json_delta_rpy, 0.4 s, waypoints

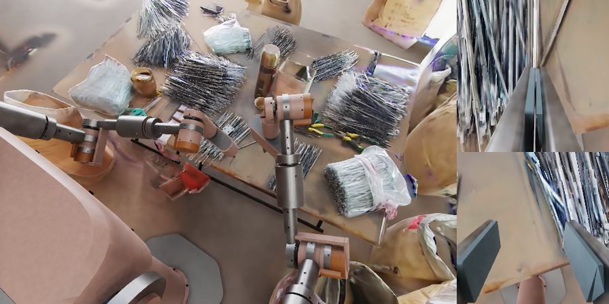R 530 -161 98, 24 -6 -97, -27 -96 -1, 46. L 496 -7 52, 37 -7 -93, -17 -98 0, 0. Camera 101 -276 837, 42 28 -86, 56 -83 0

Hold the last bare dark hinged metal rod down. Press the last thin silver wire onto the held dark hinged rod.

{"right": {"position": {"x": -17.0, "y": -29.7, "z": 14.2}, "rotation": {"roll": -0.8, "pitch": -1.7, "yaw": 2.1}, "grip": 0.60}, "left": {"position": {"x": 10.9, "y": 26.2, "z": -19.2}, "rotation": {"roll": -0.1, "pitch": 0.0, "yaw": 7.3}}}
